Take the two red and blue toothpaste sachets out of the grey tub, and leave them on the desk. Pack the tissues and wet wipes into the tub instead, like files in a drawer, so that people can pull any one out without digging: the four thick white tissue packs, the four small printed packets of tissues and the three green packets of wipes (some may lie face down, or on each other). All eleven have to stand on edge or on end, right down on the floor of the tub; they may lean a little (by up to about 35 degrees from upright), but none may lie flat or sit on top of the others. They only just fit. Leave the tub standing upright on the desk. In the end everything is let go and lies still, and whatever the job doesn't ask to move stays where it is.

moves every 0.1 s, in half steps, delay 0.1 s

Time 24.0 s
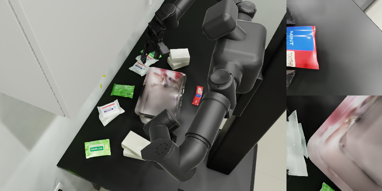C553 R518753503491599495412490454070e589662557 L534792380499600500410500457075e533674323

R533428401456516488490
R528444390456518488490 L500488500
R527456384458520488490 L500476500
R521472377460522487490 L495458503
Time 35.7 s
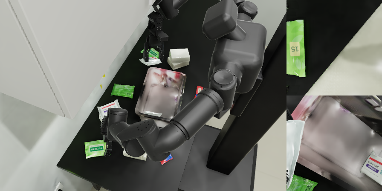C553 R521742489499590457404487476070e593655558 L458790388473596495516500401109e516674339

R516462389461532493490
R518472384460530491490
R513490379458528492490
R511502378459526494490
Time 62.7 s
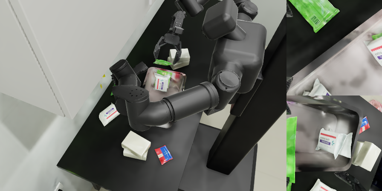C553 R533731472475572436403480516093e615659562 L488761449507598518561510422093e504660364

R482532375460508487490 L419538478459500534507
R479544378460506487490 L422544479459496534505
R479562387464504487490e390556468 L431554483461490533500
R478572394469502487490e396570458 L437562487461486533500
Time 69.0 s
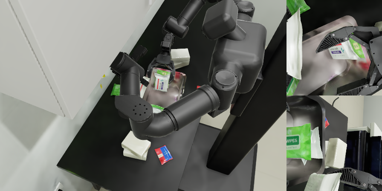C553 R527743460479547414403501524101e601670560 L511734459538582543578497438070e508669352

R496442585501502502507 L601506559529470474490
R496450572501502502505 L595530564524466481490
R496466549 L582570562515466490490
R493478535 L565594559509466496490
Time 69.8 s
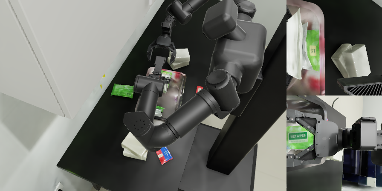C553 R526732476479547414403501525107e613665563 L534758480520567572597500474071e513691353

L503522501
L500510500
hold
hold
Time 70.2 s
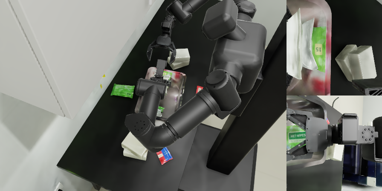C553 R526732476478547414403500525107e613665563 L535761480518567572597500475071e514694354

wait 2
L500506504
L501512506
L502516504
L501518502
L503518501
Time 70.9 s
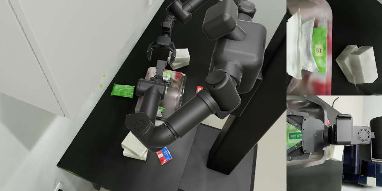C553 R526732476478547414403500525107e613665563 L534764481518567572597500475071e514695355

L504518503
L503518501
L503518501
L502518499
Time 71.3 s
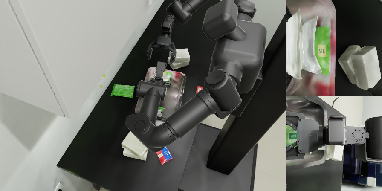C553 R526732476478547414403500525107e613665563 L535767481518567572597500475071e515697356

L502518499
L502518499
L502518499
L502512499
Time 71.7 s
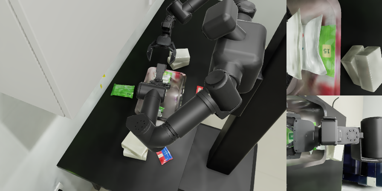C553 R526732476478547414403500525107e613665563 L535770481518567572597500475071e515698357

L502506499
hold
hold
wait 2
L500500500500502500514
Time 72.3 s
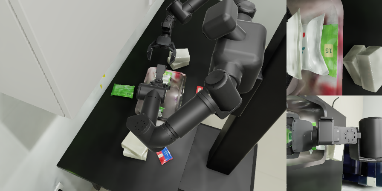C553 R526732476478547414403500525107e613665563 L535771481518567572597500475071e516698357

L500500500500502500512
L498500501501500502510
hold
hold
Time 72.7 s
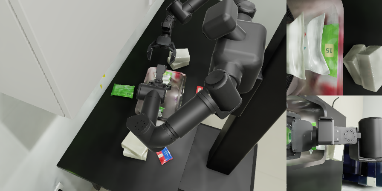C553 R526732476478547414403500525107e613665563 L535771481518567572597500475082e516698356

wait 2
R497492499502498504500 L498488492
R496486500505494506500 L495478482
R483488502516484514500 L488462468497500499500
R472492503524476521500 L485450461
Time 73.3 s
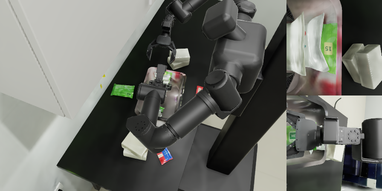C553 R526731476481551416402495519107e610664562 L535768478520567571597499474082e515694353

R457506504529468526500 L475440441488508499500
R449520505530464529500 L471440420476514496500
R446536505532464529500 L455442402473510500500
R445542503534462528500 L452452386474506502500
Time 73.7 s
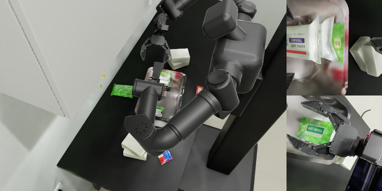C553 R517735478489566425404474492107e598662560 L531757462527575560594492467082e516683344

R447548502533462526500 L453466371478494505508
R449552501532462524500 L458470371484486508508
R452558502532462524500 L468476369491476509513
R452560497532460524500 L468480370496468511509
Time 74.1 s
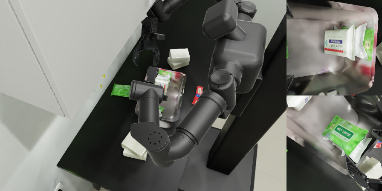C553 R507746479493581442417463458107e582662553 L523751436520583552597492476090e529671328

R453562496531462522500 L475486369501460511511
R454564498533462521500 L478490372505454511507
R457568499535462521500 L485498377511448513509
R460570496534462519500 L488502383515444512506
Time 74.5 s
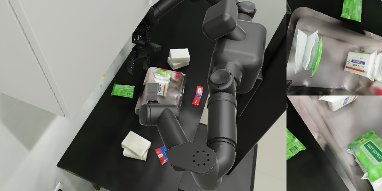C553 R497759480492592462439465429107e568663543 L517747412493581559600503507101e559659312

R465574493534464519500 L494510389519442511507
R468578494536464518500 L492514394521440510505e651466511
R474582493538466517500 L495524402523438511500e623490517
R477586494539466516500 L492524412527438513500
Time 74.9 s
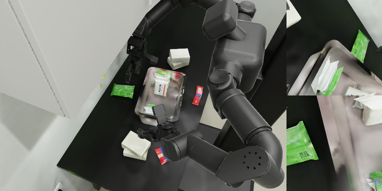C553 R489773480486598484464480409107e557666531 L514748392460568561588508547108e589652310

R489584492534472514500 L495538424529440512500
R496580491530478510500 L491546433529442512500
R504562494518486504500 L491554455526452512500
R504544494510492502500e498540483 L488556472521460510500e536596513
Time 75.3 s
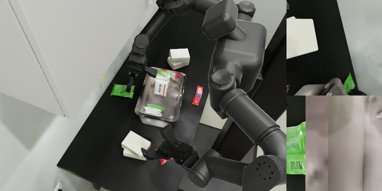C553 R487788479479598502481498402107e552671522 L511756378431551552562504579108e601660313

R501522502e506534499 L489546492512478505500e521576512
R505510493 L489534501506492504500
R502502495 L491516500
L497508499
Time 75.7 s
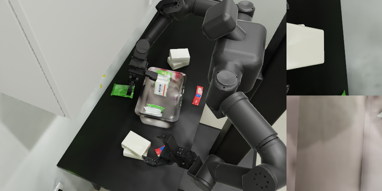C553 R486790480478597504482500402107e552675520 L510763377425547547554500584108e604671314

R504502498
R504502498
hold
hold
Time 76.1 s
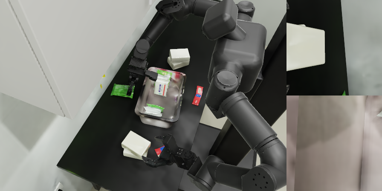C553 R487791480478598503482499402107e552675520 L510763377425547547554500584108e604672314

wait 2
R499506498
R496512497500498500500
R496514496500496500500
R496516497
R497516499502496499500e504526496
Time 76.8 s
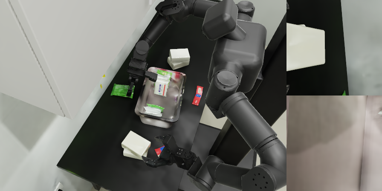C553 R486793479478598503483499401107e552677519 L510763377425547548554500584108e604672314

R500518500e505528497
R498518496498500501494
R497516499498500501494
R497508499500500500495
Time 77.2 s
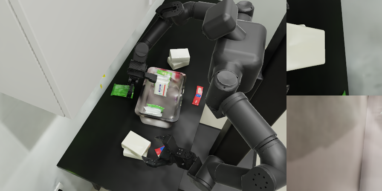C553 R486796479478598503485499401104e552681518 L510763377425547548554500584108e604672314

hold
hold
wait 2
R500498500500500500490
R500496500500500500490
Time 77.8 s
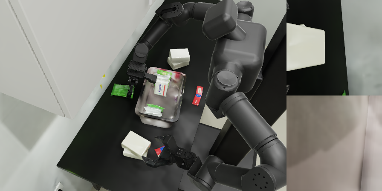C553 R486796479478598503485500401101e552681517 L510763377425547548554500584108e604672314

R501494502500500500486
R502496504500500500489
R504496503500500500486e507512510
R503496501500500500487e510514511
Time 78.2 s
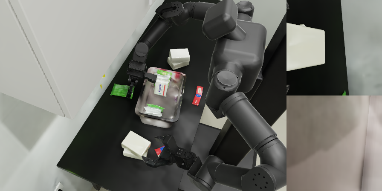C553 R486795479478597504486501401094e552681518 L510763377425547548554500584108e604672314

R501496497498502501480
R500494496500500500481
R497484499500500500474
R496472497500500500474
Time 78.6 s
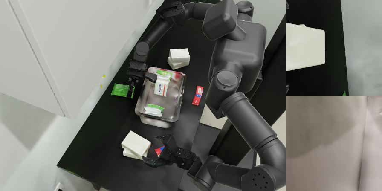C553 R487794479479598504485500401093e554682520 L510763377425547548554500584108e604672314

R496456497491506496474
R502446495484512490490e507486523
R507422492474522484490e513480536
R516402483467530479490
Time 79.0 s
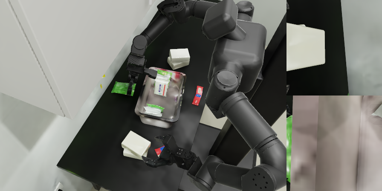C553 R490785477487599494477491403093e555678524 L510763377425547548554500584108e604672314

R518388482465532479490
R521386476465534479490
R530390471465536479490
R532394470467538479490
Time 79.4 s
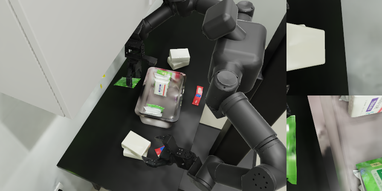C553 R496763471500596471451475417093e561674534 L510763377425547548554500584108e604672314

R536398469467538479490
R538400463467540479490
R543408461467542479490
R545414460467544479490
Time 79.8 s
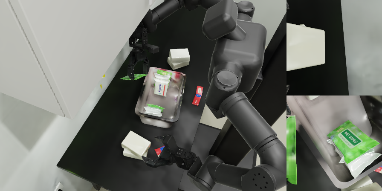C553 R504744464504585448424468443093e571671545 L510763377425547548554500584108e604672314

R546424459467544479490
R547432456467546479490e562484543
R552450452466546477490e561492537
R552464452466544477490
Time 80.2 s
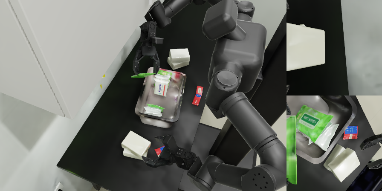C553 R512731454495570429406473480093e583671553 L510763377425547548554500584108e604672314

R552492447463544476490
R553516444462544474490
R550562448464536473490
R543594452465528475490
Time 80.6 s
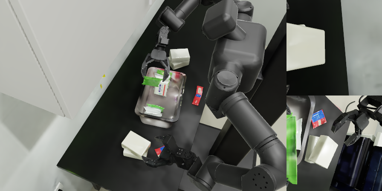C553 R520732444481551416402488515093e592677556 L510763377425547548554500584108e604672314

R531610469477518480490
R521604480487510487490
R508572489493504495490
R506550495
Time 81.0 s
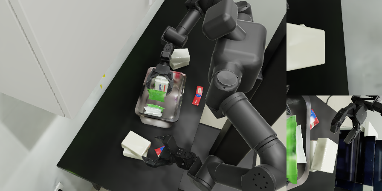C553 R525751439477542412403500525093e595688554 L510763377425547548554500584108e604672314

R499522498
R500508500
hold
hold
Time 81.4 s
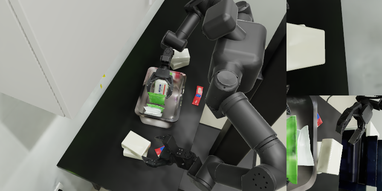C553 R525754439477542412403500525093e594691552 L510763377425547548554500584108e604672314

hold
R498504496 L498506501
R499508494 L496512502
R499512494 L495516503
R499514494 L494516501
R498516496 L492516502
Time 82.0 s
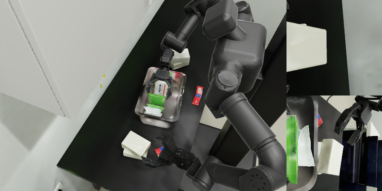C553 R524756438477542412403500525093e594692552 L509766378425546548554500584108e603675314

R498514496 L493516504
R499516498 L495518503499502498500
R501514497 L495518503
R501516497 L494518501
